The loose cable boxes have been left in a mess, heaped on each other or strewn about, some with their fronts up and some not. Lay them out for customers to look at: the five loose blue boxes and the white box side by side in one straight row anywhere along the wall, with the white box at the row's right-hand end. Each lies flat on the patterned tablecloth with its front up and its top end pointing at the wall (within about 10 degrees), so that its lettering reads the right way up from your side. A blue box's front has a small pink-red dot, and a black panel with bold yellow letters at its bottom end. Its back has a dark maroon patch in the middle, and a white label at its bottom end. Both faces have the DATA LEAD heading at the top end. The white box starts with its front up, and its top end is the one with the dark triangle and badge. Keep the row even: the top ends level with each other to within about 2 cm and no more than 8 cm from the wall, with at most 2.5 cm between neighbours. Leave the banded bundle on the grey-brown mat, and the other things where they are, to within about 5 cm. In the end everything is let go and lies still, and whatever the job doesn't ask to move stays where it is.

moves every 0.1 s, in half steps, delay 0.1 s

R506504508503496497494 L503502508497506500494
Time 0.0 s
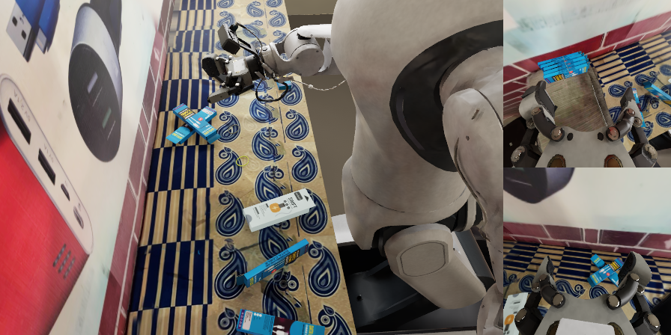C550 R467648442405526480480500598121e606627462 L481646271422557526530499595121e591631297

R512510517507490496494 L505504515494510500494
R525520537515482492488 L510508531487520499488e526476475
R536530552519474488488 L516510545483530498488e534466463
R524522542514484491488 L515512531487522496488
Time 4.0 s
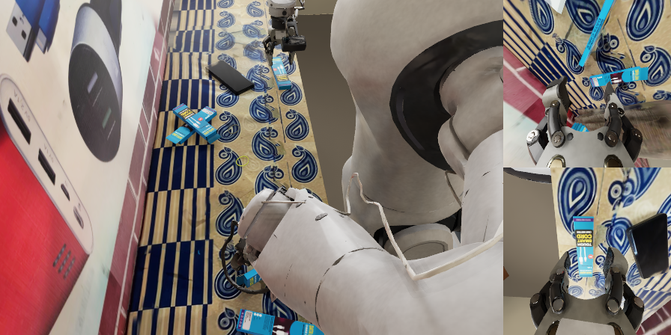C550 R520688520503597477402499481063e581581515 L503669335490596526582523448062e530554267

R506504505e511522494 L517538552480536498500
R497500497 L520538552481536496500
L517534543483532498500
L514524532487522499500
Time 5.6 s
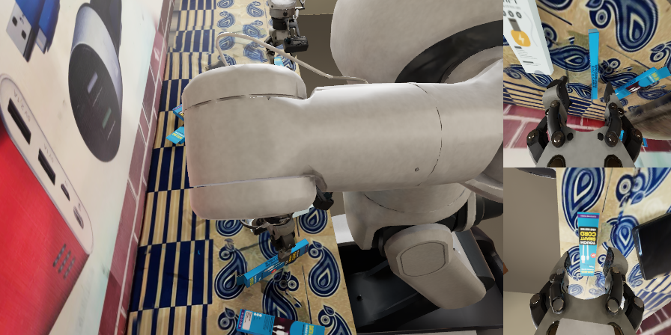C550 R521689521505598479402500478063e583585514 L510683355499600502547502412062e499558308

hold
hold
R500514500 L497512500
R497530500 L496524502
R497538500 L499534501
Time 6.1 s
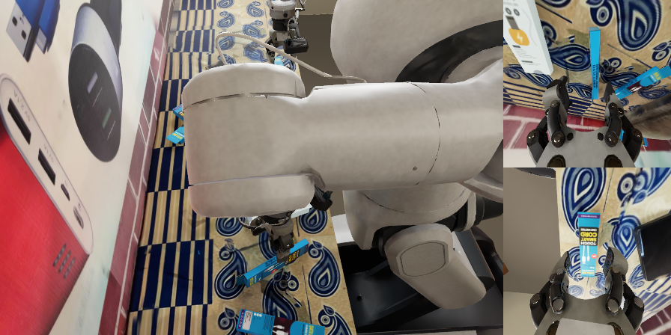C550 R522691522505598478402500479063e582585514 L509684355499600502547502412062e498558310

R494540500 L501540501e491520530
R497530500 L502534504e492512539
R497520500 L500526503
R497508500500500500494 L497514509
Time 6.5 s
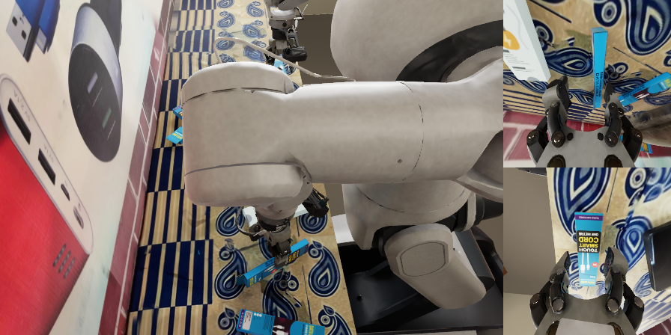C550 R522697522505598478402500479063e579587515 L508690355498600501547502412062e497562314

R497502500500500500494e487490505 L498508511
R497500500500500500488e489488506 L495502514e497488533
R500500503500498500488 L496498516e499482537
R499500501500500500488 L489496512
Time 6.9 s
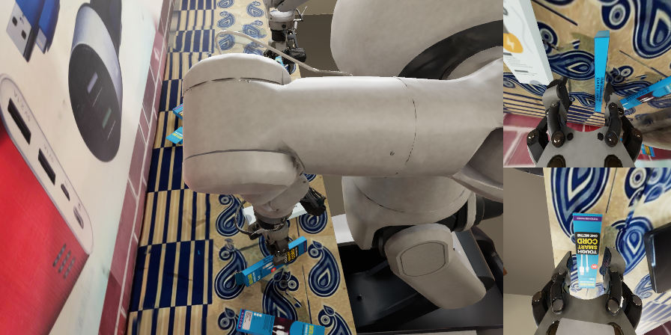C550 R521698521505597478402500479052e577586515 L508692358499600502547502412062e496562318

R499500501500500500488 L491496513
R499492501500500500488 L493496513
R499484501500500500488 L495496512e502486524
R499470499501498501488 L496496507e501484525
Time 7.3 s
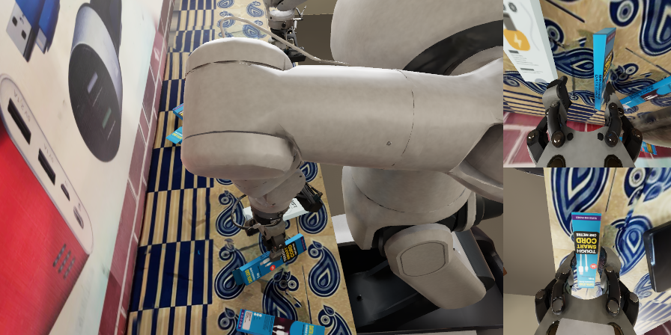C550 R521697522505597478402500479040e577586515 L506691360499600501547502412062e496560322

R500460494501498501494 L496498502
R489464468500490500494
R480474446500482500494
R483486457499486501504 Le501490517
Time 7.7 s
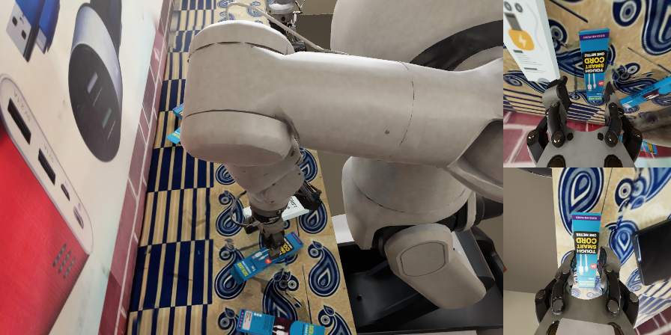C550 R520691518506598479403501475040e580584515 L506691360499600501547502412062e496558325

R480492457499486501500 Le502488521
R477496446500482500500
R471494429500476500500
R480494454500484500500
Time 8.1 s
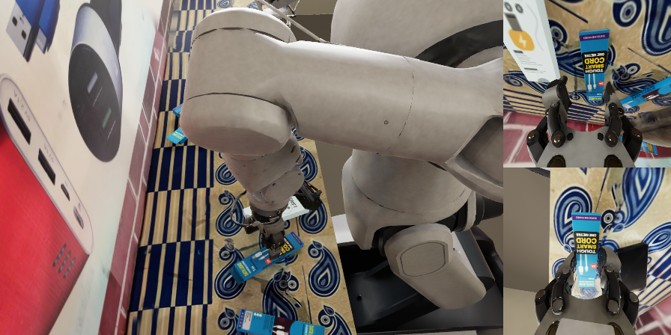C550 R516689508509597479407501464040e577584516 L506691360499600501547502412062e496557327

R478494453499484501500
R477496443500482500500
R469492428499476501500 Le503492517
R479494456499484501500 Le504490520
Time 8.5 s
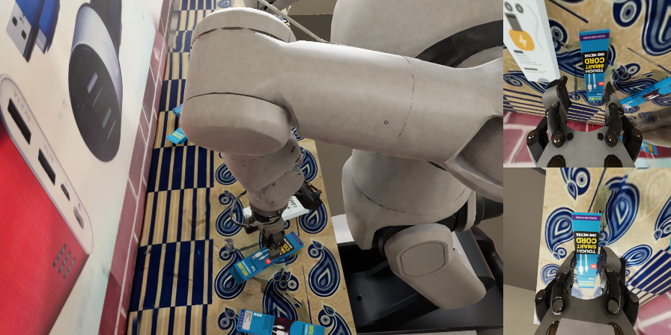C550 R511688497511597480412501453040e571584517 L506691361499600502547502412062e497557327

R480494454500484500500
R477496443501480501500
R469492428499476501500
R481496455500484500500
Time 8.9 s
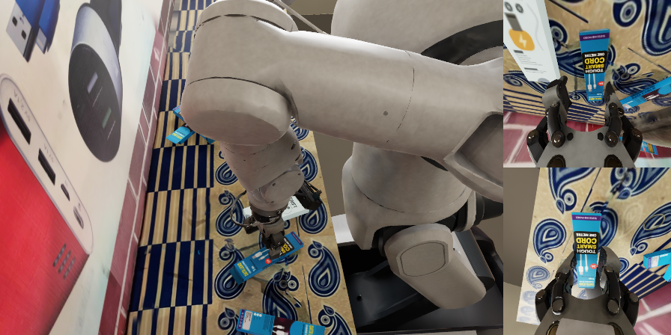C550 R507687486513597482418500443040e563582518 L506691360499600502547502412062e497556330

R480496457501484501500
R475496441500480500500
R469494428500474500500
R481496458501482501500 Le502494510
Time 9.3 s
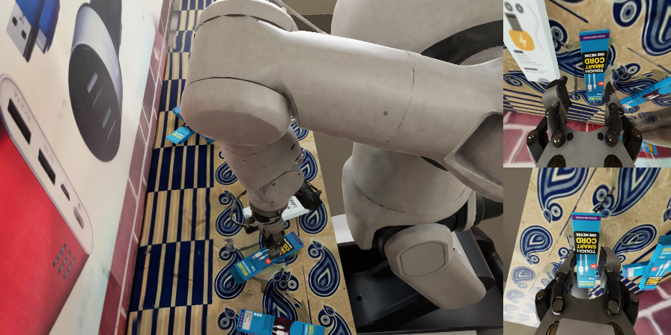C550 R502686476515597483425500434040e550579518 L506691360499600502547502412062e497556330

R486500457500484500500 Le502494513
R479502443500482500500
R472498430500474500500
R483500457500482500500e427470470
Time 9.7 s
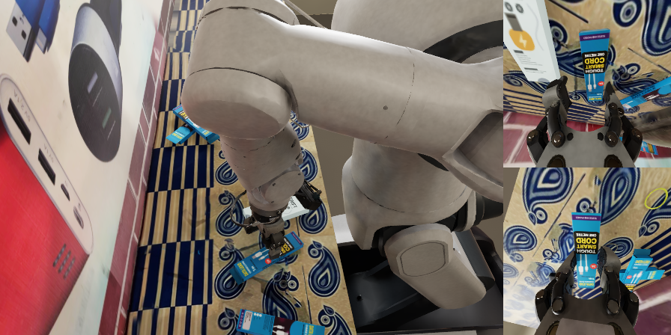C550 R498686465517597485434500425040e536575514 L506691360499600502547502412062e497555331

R483502457500484500500e424468462
R477500448503480500500
R468498432501476501500
R481502455501484501500
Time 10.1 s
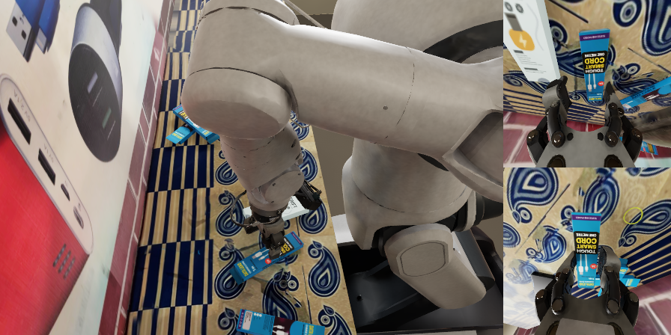C550 R493686455519597487444500417040e521570506 L506691360499600502547502412062e497555331

R483502454500484500500e434474444
R478504441500480500500e424468426
R468500435503474503500
R483502457501484501500
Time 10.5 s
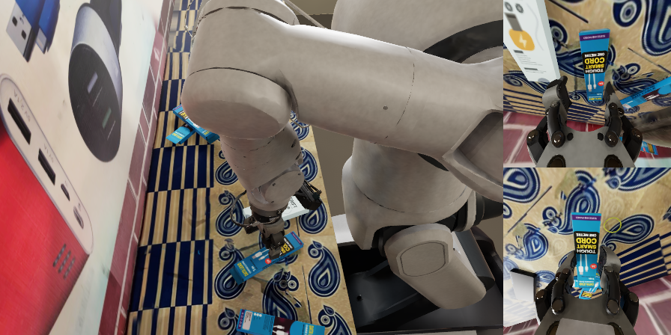C550 R489686444520597490454500411040e508566495 L506691360499600502547502412062e497555331

R484504452500486500500e455486439
R479506440499482499500e448484421
R471504432500474500500
R481504458501484501500
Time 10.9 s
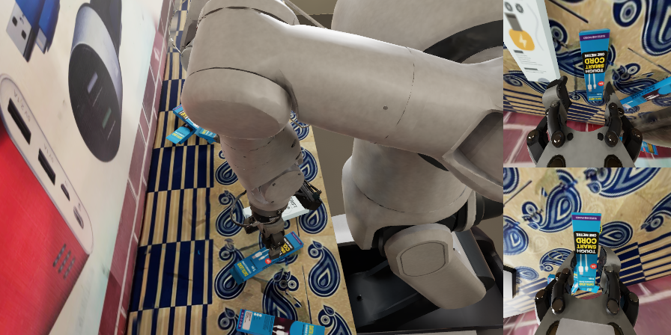C550 R485687433521597492465500406040e499564483 L506691360499600502547502412062e497555331

R484504452500484500500
R479506440500480500500e467496421
R472506425499476501500e467496404
R484506455501484501500
